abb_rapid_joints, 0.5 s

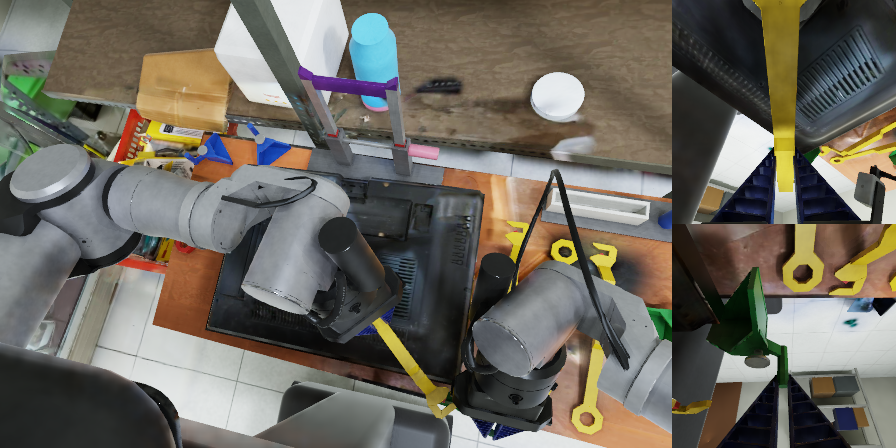R joints -38 -74 67 -122 -84 82 -34, 71 -273 116, -49 1 -87, -2 -100 0, 11. L joints -74 21 -68 -104 77 83 -53, 193 -99 183, -17 -17 -97, 72 -70 0, 18. Camera 179 -173 854, 22 23 -95, 18 -96 -20
T_ROB_R: MoveAbsJ [-38.4,-74.1,66.7,-122.4,-84.4,81.6,-33.7], vmax, fine, tool0;
T_ROB_R: g_MoveTo 10.7;
T_ROB_L: MoveAbsJ [-74.3,21.0,-67.9,-104.3,76.8,82.8,-52.6], vmax, fine, tool0;
T_ROB_L: g_MoveTo 17.8;

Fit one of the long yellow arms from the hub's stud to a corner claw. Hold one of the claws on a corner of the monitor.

T_ROB_R: MoveAbsJ [-41.5,-70.6,66.1,-120.6,-86.0,84.3,-31.0], vmax, fine, tool0;
T_ROB_R: g_MoveTo 0.0;
T_ROB_L: MoveAbsJ [-72.5,21.7,-67.6,-102.6,77.6,81.2,-49.5], vmax, fine, tool0;
T_ROB_L: g_MoveTo 0.0;
